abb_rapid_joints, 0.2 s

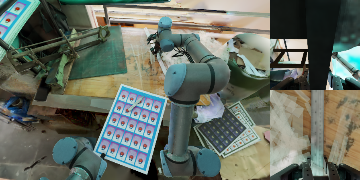R joints 96 -46 76 -119 -90 -15, 715 -117 14, 0 0 -100, -38 93 0, 30. L joints -118 -50 150 -100 -90 -89, -14 183 5, 87 -49 0, 0 0 100, 45. Camera 17 9 965, 38 2 -92, 8 -100 1
T_ROB_R: MoveAbsJ [96.4,-46.2,75.7,-119.0,-89.8,-15.1], vmax, fine, tool0;
T_ROB_R: g_MoveTo 30.4;
T_ROB_L: MoveAbsJ [-118.2,-49.7,149.5,-99.8,-89.7,-89.4], vmax, fine, tool0;
T_ROB_L: g_MoveTo 44.9;

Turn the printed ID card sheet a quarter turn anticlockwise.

T_ROB_R: g_MoveTo 0.0;
T_ROB_L: MoveAbsJ [-118.5,-49.9,149.8,-99.9,-89.9,-89.4], vmax, fine, tool0;
T_ROB_L: g_MoveTo 5.5;
